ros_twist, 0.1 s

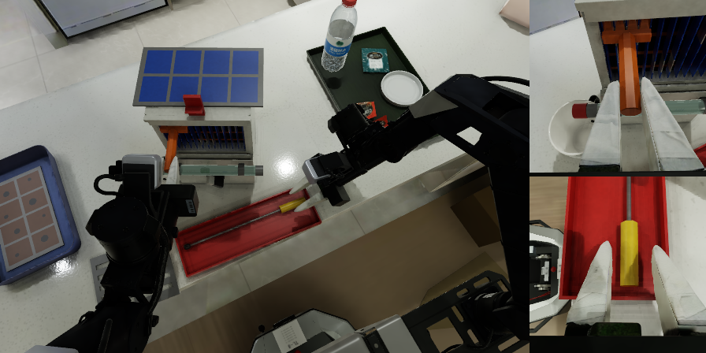R 349 -110 35, 4 79 -61, 100 -5 0, 30. L 435 98 235, 86 -40 -32, -43 -90 -1, 15. Camera 174 48 717, 34 -16 -93, -42 -91 0

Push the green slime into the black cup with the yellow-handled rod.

right_twist: {linear: {x: 0.008, y: 0.012, z: -0.053}, angular: {x: 0.00, y: 0.00, z: 0.00}}
right_gripper: {position: 0.027}
left_twist: {linear: {x: -0.086, y: 0.047, z: 0.001}, angular: {x: 0.03, y: 0.02, z: -0.03}}
left_gripper: {position: 0.000}
